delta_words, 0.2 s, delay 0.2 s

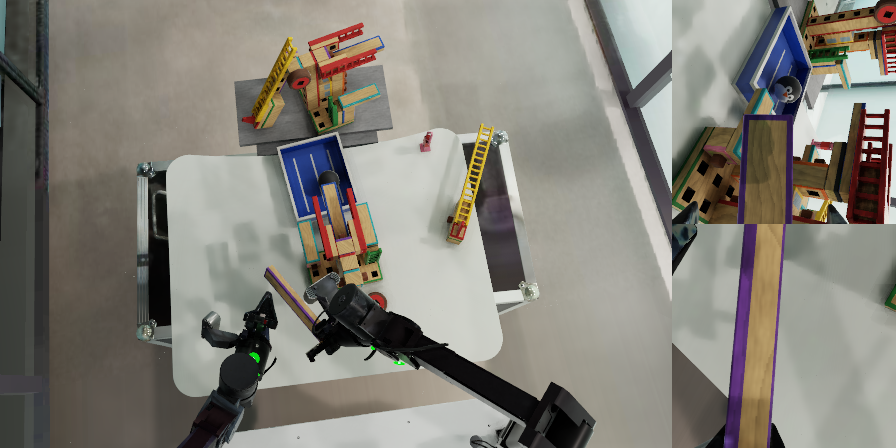R -29 1039 101, -56 82 8, 71 43 56, 16. L -133 1029 148, 15 40 91, 26 -90 35, 54. Camera 1200, 0 96 29, 100 0 0

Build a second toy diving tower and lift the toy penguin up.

R right 0 tipaway 0 close 16 L right 6 down 18 away 41 tipaway 0 open 1
